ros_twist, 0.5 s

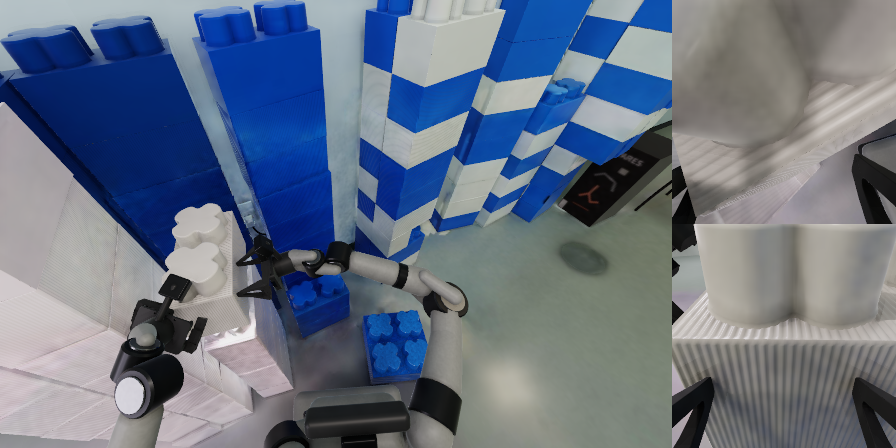R 308 255 967, -21 97 -12, 98 21 -4, 90. L 217 367 973, 65 3 -76, -29 -91 -28, 90. Camera -51 25 1546, 67 -3 -75, -7 -100 -3

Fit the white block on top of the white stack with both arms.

right_twist: {linear: {x: 0.004, y: -0.001, z: -0.003}, angular: {x: 0.00, y: -0.01, z: -0.01}}
right_gripper: {position: 0.090}
left_twist: {linear: {x: -0.003, y: 0.000, z: 0.000}, angular: {x: 0.00, y: 0.00, z: 0.00}}
left_gripper: {position: 0.089}
